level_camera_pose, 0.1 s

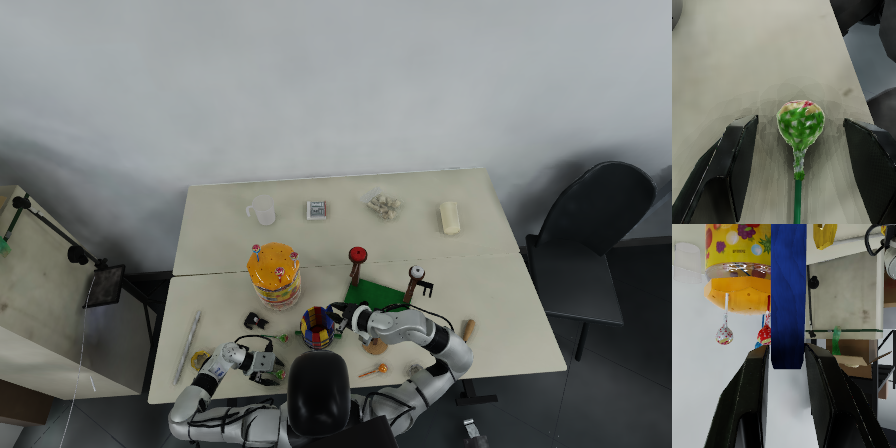R -10 887 352, -73 52 45, -52 -1 -85, 17. L -165 1142 257, 74 66 -15, -18 -2 -98, 48. Camera 1159, 0 82 57, 100 0 0
R498722338427552545448499415017 L459785314574566485482498402048

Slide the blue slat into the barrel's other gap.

R497723338427551545448500415000
